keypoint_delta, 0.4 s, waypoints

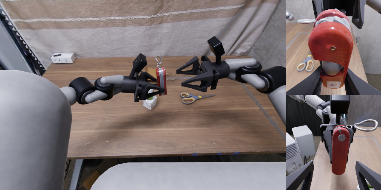R 127 288 357, -98 17 -9, -9 -1 100, 61. L 61 337 363, 98 19 9, 10 0 -100, 31. Base. Camera 571, 0 72 69, 100 0 0

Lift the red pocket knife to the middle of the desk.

R500500500500500496500500504 L502499499498498510501498487 B500500500
